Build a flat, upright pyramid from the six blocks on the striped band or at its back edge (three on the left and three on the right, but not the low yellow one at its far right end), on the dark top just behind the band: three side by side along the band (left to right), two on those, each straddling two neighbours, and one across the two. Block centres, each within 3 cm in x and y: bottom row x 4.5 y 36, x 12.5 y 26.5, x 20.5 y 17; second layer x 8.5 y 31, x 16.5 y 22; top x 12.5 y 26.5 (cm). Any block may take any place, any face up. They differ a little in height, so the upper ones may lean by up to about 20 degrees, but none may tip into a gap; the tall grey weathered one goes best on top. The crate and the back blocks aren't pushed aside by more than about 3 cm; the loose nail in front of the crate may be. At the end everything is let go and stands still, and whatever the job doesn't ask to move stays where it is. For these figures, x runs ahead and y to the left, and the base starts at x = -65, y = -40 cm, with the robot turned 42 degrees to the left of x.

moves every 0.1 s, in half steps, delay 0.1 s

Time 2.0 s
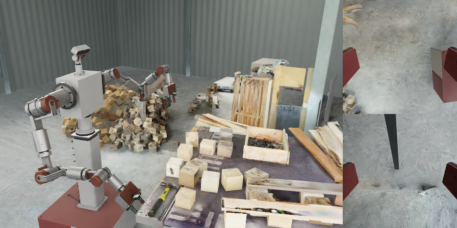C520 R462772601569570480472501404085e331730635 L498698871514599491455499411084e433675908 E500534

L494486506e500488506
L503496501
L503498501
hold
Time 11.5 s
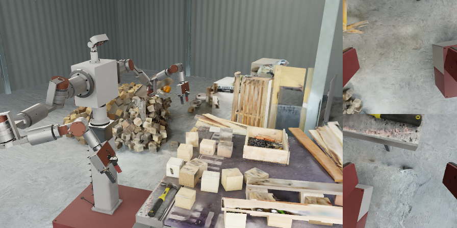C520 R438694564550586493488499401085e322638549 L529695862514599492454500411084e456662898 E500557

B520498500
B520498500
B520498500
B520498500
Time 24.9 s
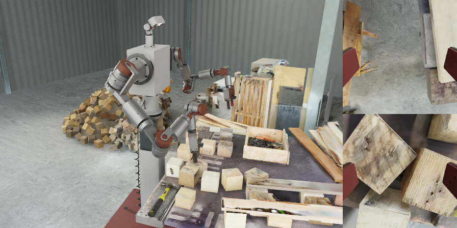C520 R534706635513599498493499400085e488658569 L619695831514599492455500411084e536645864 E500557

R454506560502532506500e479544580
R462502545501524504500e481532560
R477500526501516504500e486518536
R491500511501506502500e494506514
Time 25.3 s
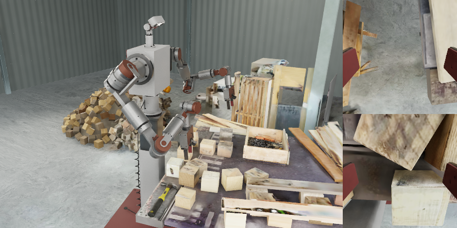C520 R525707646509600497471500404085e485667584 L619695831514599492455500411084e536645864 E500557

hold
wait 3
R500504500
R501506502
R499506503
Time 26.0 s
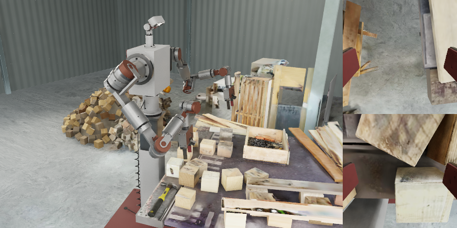C520 R525708647509600497469500405085e484668586 L619695831514599492455500411084e536645864 E500557

R500506500
R500506500
R501506502
R501504502
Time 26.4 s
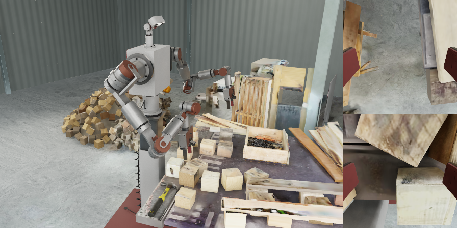C520 R525709648509600497469500405085e483668586 L619695831514599492455500411084e536645864 E500557

R500504500
R500504500
R498504501e487506506
R498504501e488508508
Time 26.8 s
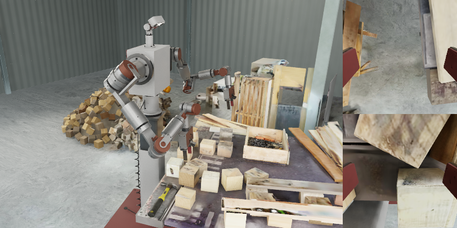C520 R525710648509600497470500405085e483669586 L619695831514599492455500411084e536645864 E500557

R499504503
R501504502
R500504500
R500504500
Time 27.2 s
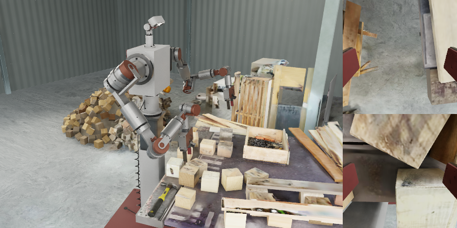C520 R525711648509600497469500405085e481670586 L619695831514599492455500411084e536645864 E500557

R500504500
hold
hold
hold
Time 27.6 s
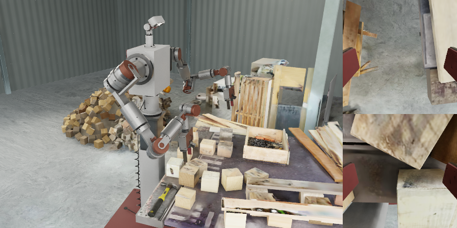C520 R525712648509600497469500405085e481670587 L619695831514599492455500411084e536645864 E500557

hold
R501506502
R499512504
R499518503
R500524500
R500528500
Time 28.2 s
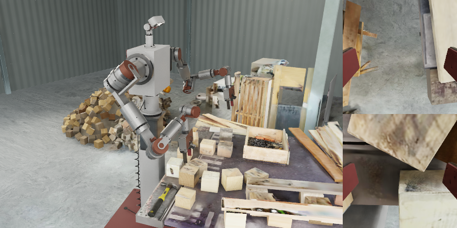C520 R525715649509600497469500405085e480670587 L619695831514599492455500411084e536645864 E500557

R497528499
R497528499e473512506
R500528500e473512508
R498524501
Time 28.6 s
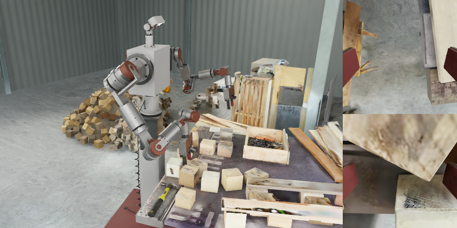C520 R525722648508600497470499405085e476672587 L619695831514599492455500411084e536645864 E500557

R511514496
R523506493
R527502492
R519502494e500500506
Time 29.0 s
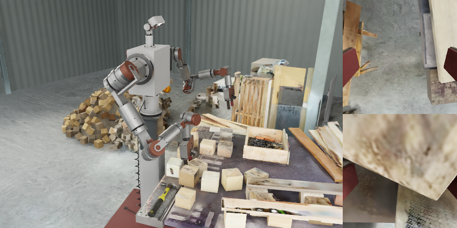C520 R528725647508600497470499405085e475673588 L619695831514599492455500411084e536645864 E500557

R520500502e503502516
R524498509500504500500
R527498513
R527498513500504500500
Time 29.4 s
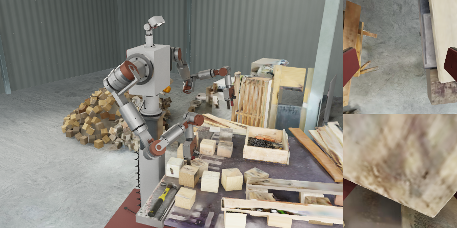C520 R532725648508600497468499405085e477672590 L619695831514599492455500411084e536645864 E500557

R527496513
R515498508
R516498505
R525500507500498500500
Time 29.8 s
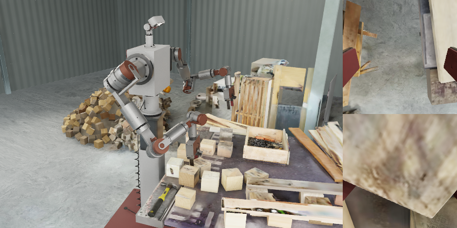C520 R536725650507600496467499406085e481671593 L619695831514599492455500411084e536645864 E500557

R528500508
R528498508502496499500
R521498506
R522498504500494500500
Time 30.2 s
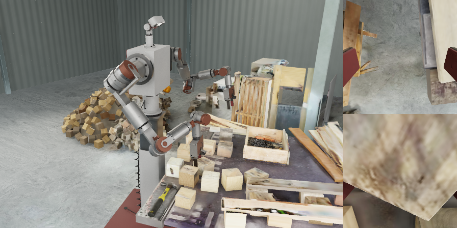C520 R542725651508600497469500405085e484670594 L619695831514599492455500411084e536645864 E500557

R526498504500490500500
R529498506500488500500
R528498504500488500500
R526498504500490500500
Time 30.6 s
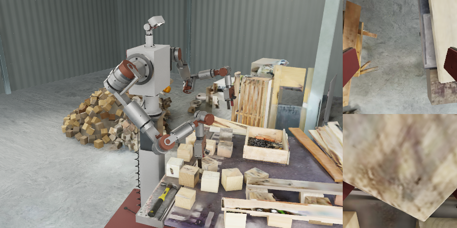C520 R547725652508600498476500403085e488668595 L619695831514599492455500411084e536645864 E500557

R526498502500486500500e511494509
R528498502500482500500e511494509
R528498504500482500500
R526498504499484498500
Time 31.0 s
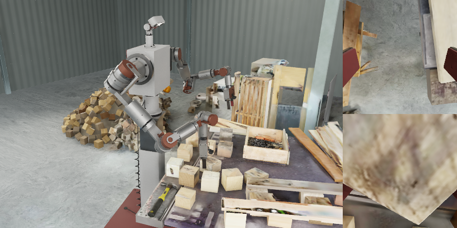C520 R552725652508600499487500401085e491666596 L619695831514599492455500411084e536645864 E500557

R526498504499484498500
R527498506500484500500
R529498506500484500500
R527498506500486500500
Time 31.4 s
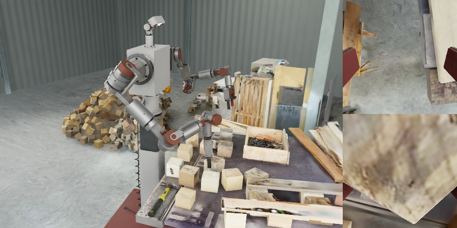C520 R558725653509600499500499400085e495664597 L619695831514599492455500411084e536645864 E500557

R525498507500486500500
R526498509502482499500e512494517
R528498508500482500500e510494520
R526498509500486500500
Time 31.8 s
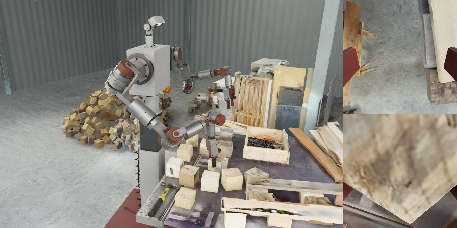C520 R564725655509600501512500401085e499661599 L619695831514599492455500411084e536645864 E500557

R524498511500484500500
R526498511500480500500
R526498511500482500500
R524498511500482500500
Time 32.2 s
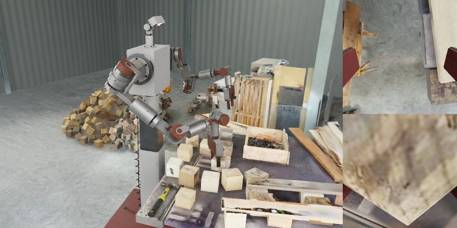C520 R570725657508600502527500404085e503659602 L620695831514599492455500411084e536645864 E500557

R525498513502480499500e511492522
R524498511502482499500e509494522
R523498512500482500500
R523498512500480500500
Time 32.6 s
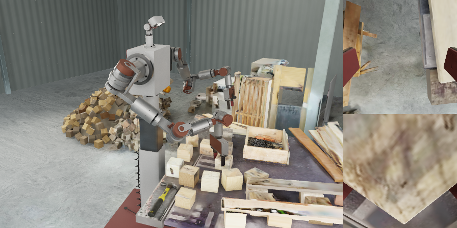C520 R574725659508600503539500408085e505657605 L620695831514599492455500411084e536645864 E500557

R520496511500484500500
R515498508500490500500
R513498508500490500500e503496518
R508498506500494500500e497502518
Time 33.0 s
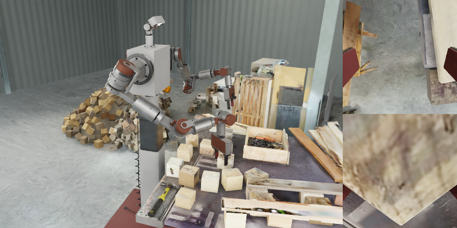C520 R578725661507600504549500413085e508654607 L620695831514599492455500411084e536645864 E500557

R501498504
R494492495
R491484490
R491478492
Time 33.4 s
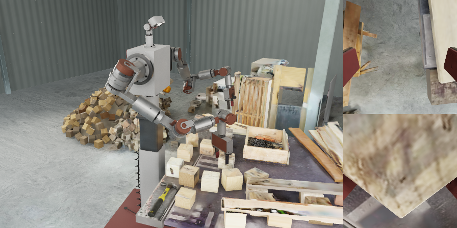C520 R578723660508600504551499414085e508654608 L620695831514599492455500411084e536645864 E500557

R492474494
R494472495
R494472495
R495478497
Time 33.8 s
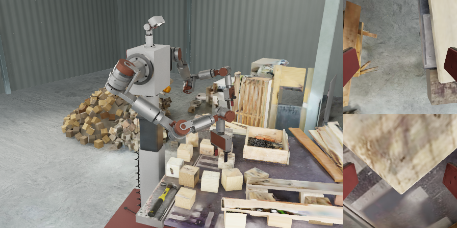C520 R576719660507600504551500414085e508654606 L620695831514599492455500411084e536645864 E500557

R497490499
hold
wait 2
R494498495e496502495
R483496486503502501500e486512481
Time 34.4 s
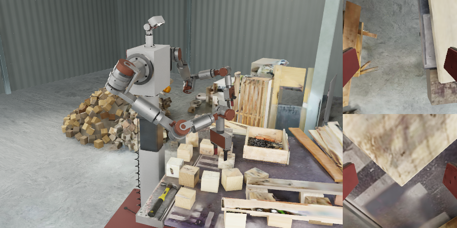C520 R576716659508600504551500414085e507655604 L620695831514599492455500411084e536645864 E500557

R464496471507504502500e470522463
R445494456509506501500e452532446
R429490440509506503500e438538435
R415488428508506504500e425538427
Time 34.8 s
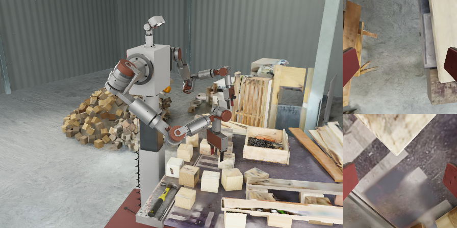C520 R567714653507599509548504413085e500659596 L619695831514599492455500411084e536645864 E500557

R401486415504508501500e413538420
R388484409502508499500e401534417
R381482405498506501500e396526421
R379480405496506499500e397516425
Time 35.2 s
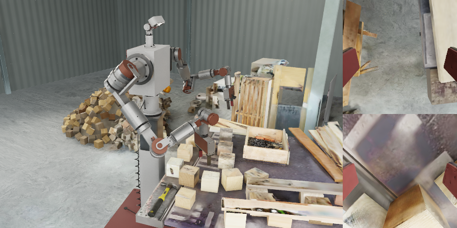C520 R546711636507599512544507410085e482666581 L619695831514599492455500411084e536645864 E500557

R381478413494504500500e402508432
R389480423492502500500e411502442
R405482437489502499500e425496452
R428486451492500500500e443494465
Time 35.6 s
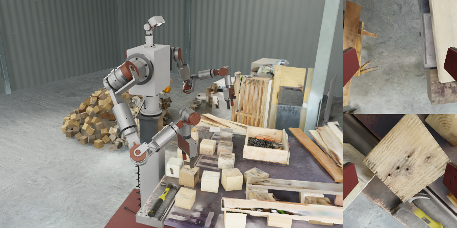C520 R523706619508599506542502409085e463669567 L619695831514599492455500411084e536645864 E500557

R458492471e466496479
R482498489e485498492
R496500499
hold
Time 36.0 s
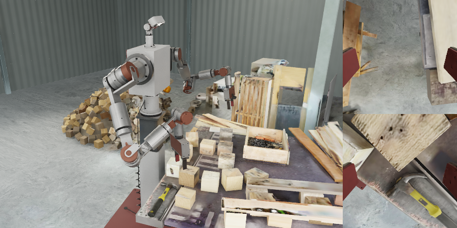C520 R515705614508600504541500409085e456668563 L620695831514599492455500411084e536645864 E500557

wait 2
R502510499
R502522499
R502526499
R502528499497498499500
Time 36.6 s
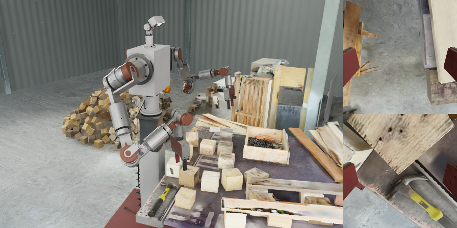C520 R515707614508600504541500409085e455668563 L620695831514599492455500411084e536645864 E500557

R502528499
R500526500
R499526498
R499528498
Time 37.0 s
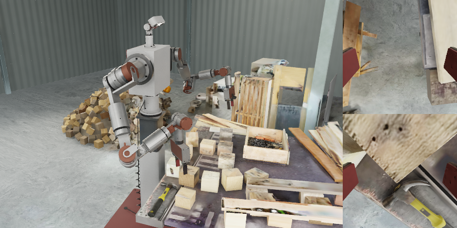C520 R515713614509600503542499409085e452669563 L620695831514599492455500411084e536645864 E500557

R500528500
R498528501
R498528501
R500528500
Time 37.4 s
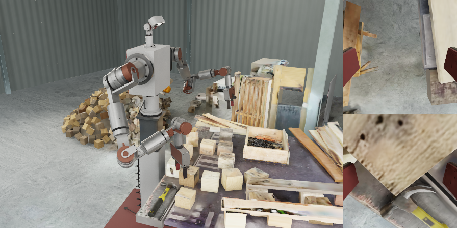C520 R515720614509600503542499409085e449669563 L620695831514599492455500411084e536645864 E500557

R500524500
R510514505
R520506511e513508521
R525504513e518508524
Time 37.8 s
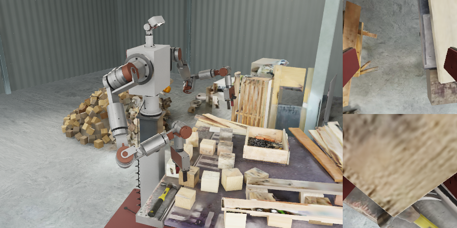C520 R517724615508600503543499409085e448670565 L620695831514599492455500411084e536645864 E500557

R520502511
R519500513502494499500
R520500517500490500500
R521500519500488500500
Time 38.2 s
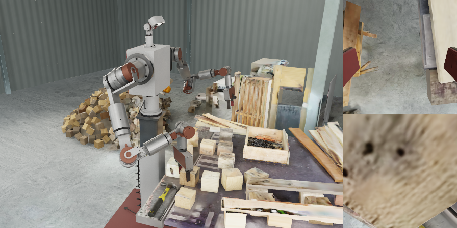C520 R521725617508600504545500411085e452671568 L620695831514599492455500411084e536645864 E500557

R521498521500488500500
R518498517500490500500
R520498517500492500500
R522498516500494500500
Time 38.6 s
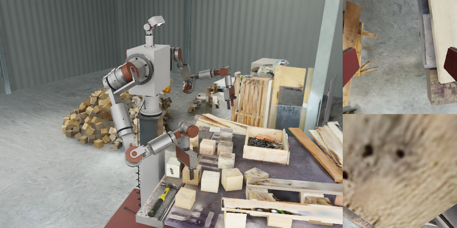C520 R524725620507600504551500414085e457671570 L620695831514599492455500411084e536645864 E500557

R524498518500494500500
R524498518500492500500
R522498516502494499500
R522498516
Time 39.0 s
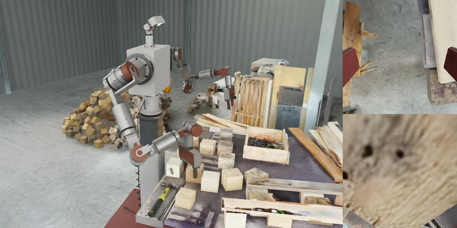C520 R529725624507600505555500417085e462671572 L620695831514599492455500411084e536645864 E500557

R524498516
R526498517500498500500
R526498517
R523498514
